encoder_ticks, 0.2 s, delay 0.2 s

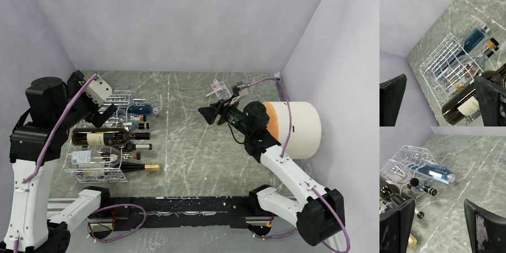R joints 23 58 40 15 -21 24, 299 -93 273, 72 69 -5, 61 -67 -42, 61. L joints -10 52 85 -56 11 40, 243 255 393, 87 -32 -38, -49 -68 -54, 87. Camera -189 1 931, 52 -4 -85, -1 -100 4
2314,2710,2501,2216,1815,2322,61,1931,2644,3017,1415,2170,2506,87

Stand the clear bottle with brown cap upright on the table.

2321,2869,2476,2416,1680,2372,61,1898,2676,3034,1365,2112,2615,87
